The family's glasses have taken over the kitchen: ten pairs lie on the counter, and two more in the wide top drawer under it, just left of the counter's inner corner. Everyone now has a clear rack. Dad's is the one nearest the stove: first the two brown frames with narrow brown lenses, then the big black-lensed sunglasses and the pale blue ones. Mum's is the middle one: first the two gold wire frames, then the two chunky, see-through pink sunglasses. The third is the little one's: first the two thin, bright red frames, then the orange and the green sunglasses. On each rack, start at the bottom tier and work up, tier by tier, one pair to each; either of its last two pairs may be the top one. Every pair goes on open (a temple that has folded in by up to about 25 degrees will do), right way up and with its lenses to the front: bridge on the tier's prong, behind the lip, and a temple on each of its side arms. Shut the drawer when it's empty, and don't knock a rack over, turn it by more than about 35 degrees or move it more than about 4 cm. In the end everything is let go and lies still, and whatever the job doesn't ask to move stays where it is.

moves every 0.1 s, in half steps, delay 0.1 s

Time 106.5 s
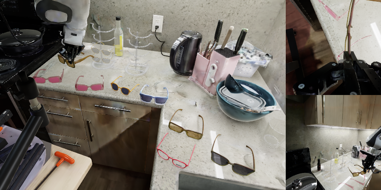C539 R414612445467592521553499585005e386470362

R472536576503482510496
R469538580505482512495
R459540589505478512495
R470534578503484512496
R465538581505482512495
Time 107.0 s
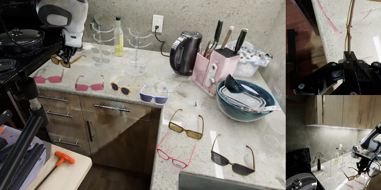C539 R404618453461590518539499592005e389475370

R463540583505480512495
R457544589505478512496
R468536578505484512495
R467540582505484510496
R469542586505482510496
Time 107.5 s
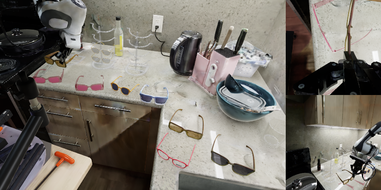C539 R394624463456588515527497596005e392481378

R466542592507482511496
R478536576503486510496
R488534575503490508495
R498532572504492506496
R504528571504492506495
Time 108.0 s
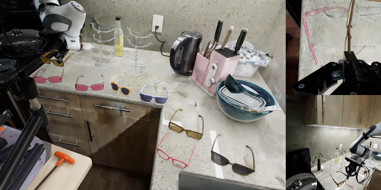C539 R387629473452586514517493598005e394488385

R507528567504494504496
R508526555502494504496
R512524549
R514520545
R517518543500498502496
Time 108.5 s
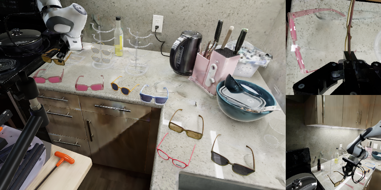C539 R385631480450585516514490599005e395492389

R519518542
R519518540
R519518538500498500496
R518518532
R516516527
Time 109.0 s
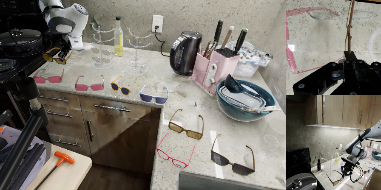C539 R386632484450585517513488598005e395494391

R516516523
R516516521
R516516521
R516516519
R516514519
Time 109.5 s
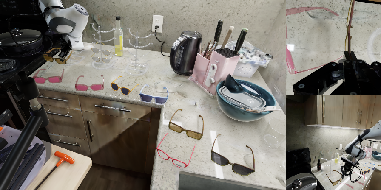C539 R386633485450585517512488598005e396495392

R515508517
R513500513
R507494509
R502492504
R498494500
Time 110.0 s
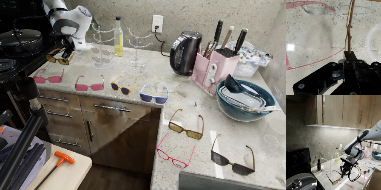C539 R388635487449585516513489599005e397498394

R496496496
R496498494
R498498494
R500496494
R500496494
R500496494
R500496494
R500496494
R500496494
R500496496
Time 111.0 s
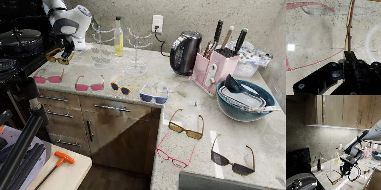C539 R388634487450585516513489599005e396498394

R500496498
hold
hold
hold
hold
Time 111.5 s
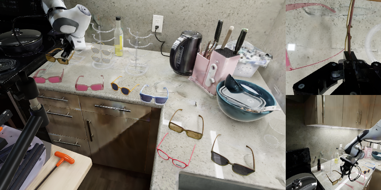C539 R388634487450585516513489599005e396498393

hold
R505502514
R510502527
R516502545502498500496
R519504560
R518510570
R516518574
R512524573
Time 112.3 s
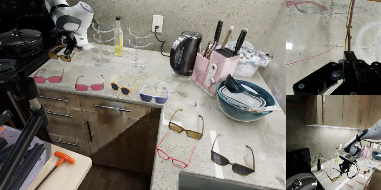C539 R391631492450585517512488598005e397499395

R510526573498498500496
R508526569
R507524567502498500495
R505522561504498502496
R505522557506498502496
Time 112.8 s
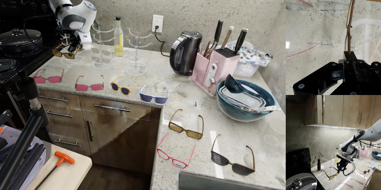C539 R392632502451585518512487598005e397506399

R506522551508498503495
R504520548510498503496
R502520544512498501496
R500520544516498501495
R500520544518498501496
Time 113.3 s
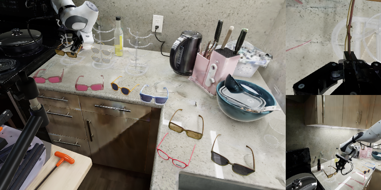C539 R394633508451585520512483598005e397510401

R500520544520500502496
R500520544522502502496
R502520544524502504495
R501520540522502504495
R501518536520502504495
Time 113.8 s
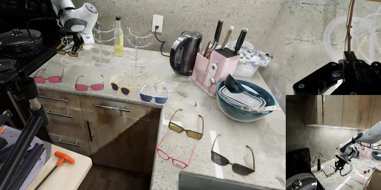C539 R394634512452584527510475596005e398512401

R502516530514502503495
R500514526512502503496
R500512524510502503496
R498512524510502503495
R498512522508502503495
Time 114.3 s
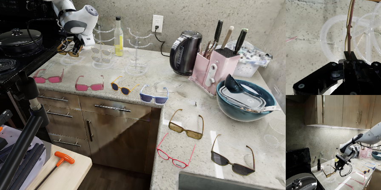C539 R395635513452582530510471595005e399513401

R498512522508504503495
R500512520506502502495
R501510514
R501504510
R502500506
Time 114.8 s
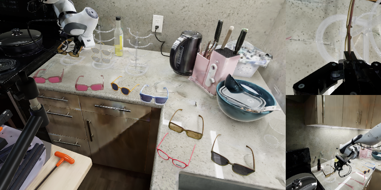C539 R394637516451581533511468594005e400515402

R500496502
R498496500
R498498498
R498498496
R498498496
R498498496
R498500496
R498500496
R498498496
R498498496
R498500496
R498500496
R498498496
R498500496
R500500496
R500498496
R500498496
R500498496
R500504494496500498496
R501510492494502496496
R501512492492502495496
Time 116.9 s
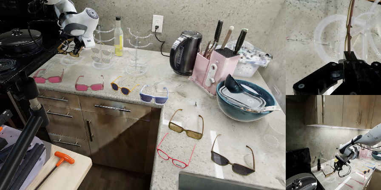C539 R394637516451581533511468594005e400516402

R500512494496502494496
R502514496501500492496
R504510496502502494496
R506508498502502494496
R506504498
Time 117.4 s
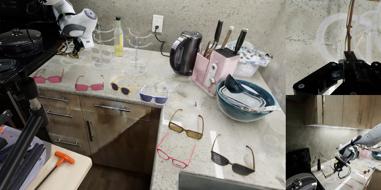C539 R394639515453582532511469594005e399516403

R504500500
R504500502
R504498502
hold
hold
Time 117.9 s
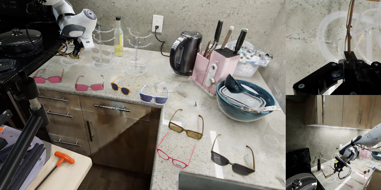C539 R394639515454583533511469594005e399516402

hold
hold
hold
hold
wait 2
R502502500500500500514
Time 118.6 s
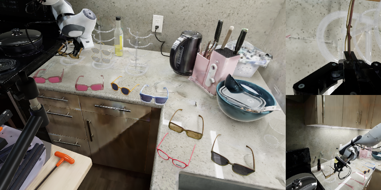C539 R394639515455583533511468594005e399515402

R502502500500500500513
R502502500500500500512
hold
hold
hold
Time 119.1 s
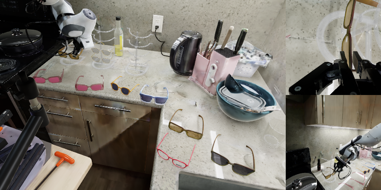C539 R394639515455583533511468594018e399515402

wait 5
R504490496
R511480493
R516466477
R519454461
R517452433500496500512
R515452413500494498512
R509460418498494498509
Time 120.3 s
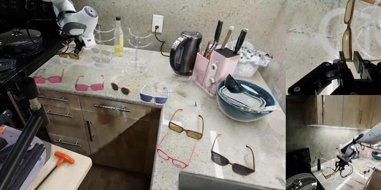C539 R398635511455583534510467594025e401511399

R515466415500492494500
R521472411503488490500
R521476419503486490500
R531480418505482486500
R541480417505478482500
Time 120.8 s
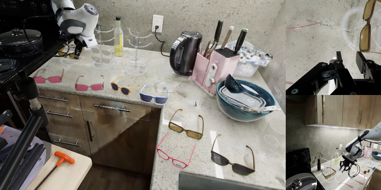C539 R403631497457585531500466594030e402501392

R540484425506478480500
R547484422504474478500
R551486418504470476500
R549486422504472478500
R553486418502472478500
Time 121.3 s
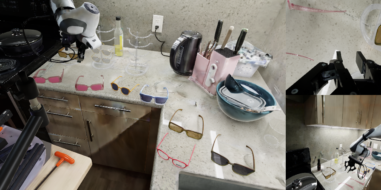C539 R411630484462588528482463591030e403494386

R557486416502470476500
R554486424502472478500
R554486422502470478500
R557486420502468478500
R552486424502470478500
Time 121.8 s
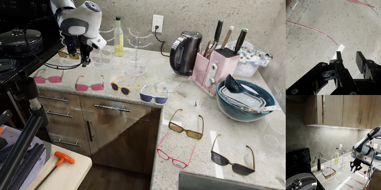C539 R421630471469592524461465585030e404489380

R556486422500470478500
R557486420500468478500
R554486426500470480500
R556484424500468480500
R558484422500468480500
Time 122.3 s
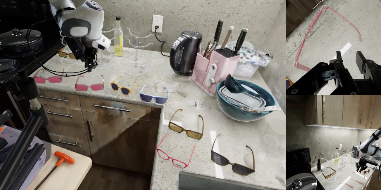C539 R431629457476595519441470575030e404484375

R554484428500470480500
R556484426498468480500
R558484424498466480500
R554484430497470482500
R558484426497468482500
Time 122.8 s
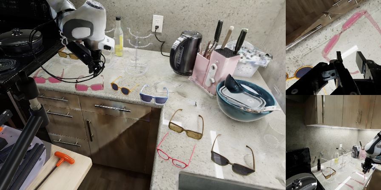C539 R441629444484598514424479561030e403481370

R560484425495466482500
R556484430495468482500
R558484428495468482500
R560484427495466482500
R556484432495468484500
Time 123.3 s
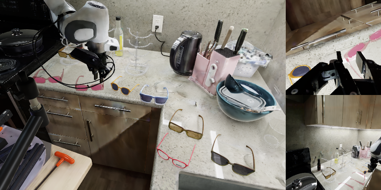C539 R451628431491599509411488544030e403479366

R558484428495468484500
R560484427495466484500
R558484432495468484500
R560484429493468483500
R562484427491466483500
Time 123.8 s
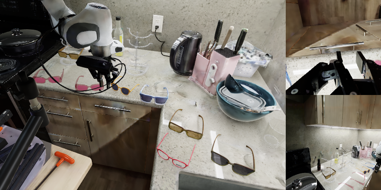C539 R461627418499600504403498525030e404477362

R558484432493468485500
R560482431491468485500
R562482427491466485500
R560482433491468487500
R560482431491468487500
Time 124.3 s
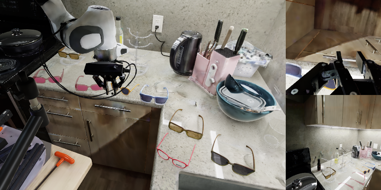C539 R470627404506600499400507504030e405476359

R564484429489466485500
R560484433491468487500
R562484431489468487500
R564484429489466487500
R562484433489470487500
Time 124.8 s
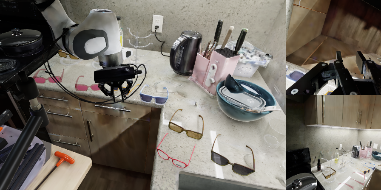C539 R480626391514599494402512482030e406476356

R562484431487468487500
R564486429487466489500
R561488435487470489500
R566488431487468489500
R570490429485468489500
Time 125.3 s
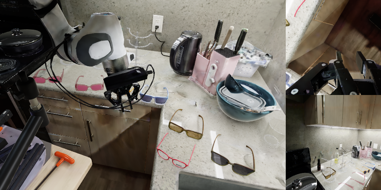C539 R489624378521597489409516462030e408476353

R569492435485470489500
R574496432485468491500
R580496430483466491500
R577498436483470491500
R582502432483470491500
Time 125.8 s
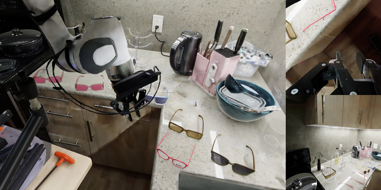C539 R498623365528595485419515443030e410477351

R582504434483470491500
R579506442483474491500
R574514450487478491500
R567520461489484493500
R561522471491486493500
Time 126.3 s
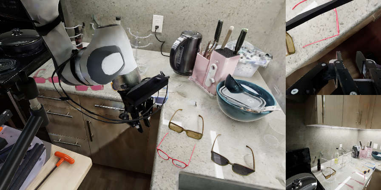C539 R506623354534592481430512430030e414479351

R556520476493488493500
R549514484495492494500
R545512488494494496500
R541512491496496496500
R541512493496496496500
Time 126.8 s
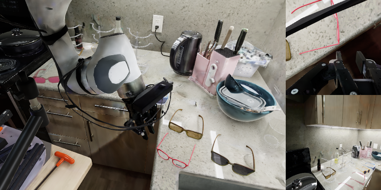C539 R510627350536591480434510426030e418483352

R539514491498496496500
R541514489498498494500
R539512489498498494500
R535506491498498494500
R533502495
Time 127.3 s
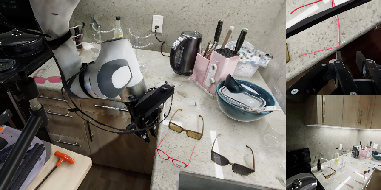C539 R512630349536591480435510425030e421485353

R530498496
R530496498
R530496498
R526498498
R516500499
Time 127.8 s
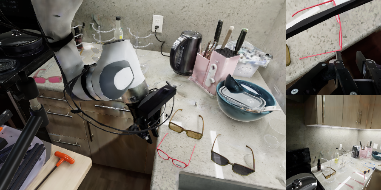C539 R514630349537591480435510424030e422486354

R508502503
hold
hold
hold
R498498498
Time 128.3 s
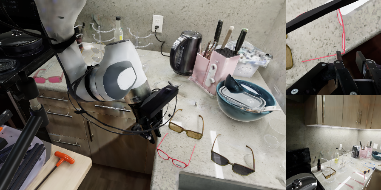C539 R516630349539590480435511424030e423488355

R498498498
R496498498
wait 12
R500496500
R510520495
R517542491500502500500
R519548489
R527560488
R533562491
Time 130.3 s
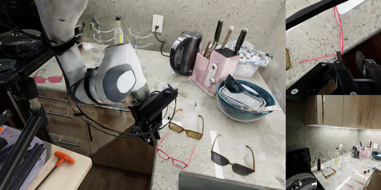C539 R516633348538590480435511425030e424489355

R537558491
R537554493
R533544495
R530538496
R528536496
